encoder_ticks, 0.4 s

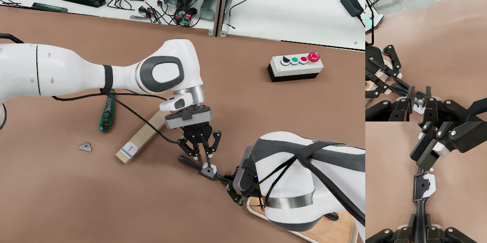R joints 58 26 -8 -129 120 163 -138, 363 -96 16, 16 55 -82, 96 -28 0, 19. L joints -3 79 -62 -71 14 104 127, 392 -18 66, -72 -36 -60, -22 93 -29, 21. Camera 158 5 771, 45 8 -89, 17 -98 0
2711,2348,1958,576,3416,3899,483,19,2017,2952,1337,1243,2207,3230,3497,21

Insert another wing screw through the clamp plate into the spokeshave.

2711,2348,1958,576,3416,3899,483,0,2019,2951,1340,1206,2214,3265,3489,0
